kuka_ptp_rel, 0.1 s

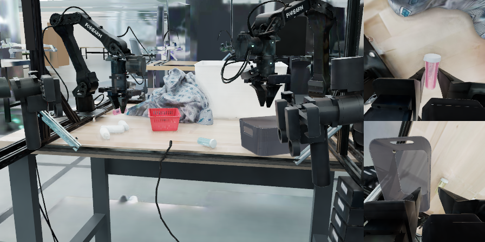R joints 44 98 76 -66 -6 15, -223 -236 125, -10 -4 -99, 88 46 -11, 32. L joints -4 69 32 -53 1 -72, -20 303 45, 0 0 -100, -42 -91 0, 22. Camera -1329 -149 316, 96 15 -22, 16 -99 0

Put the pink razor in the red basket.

R: GRIP(31.7)
L: PTP_REL {A1 -1.86, A2 5.35, A3 6.02, A4 -1.58, A5 -0.01, A6 3.34}
L: GRIP(0.0)
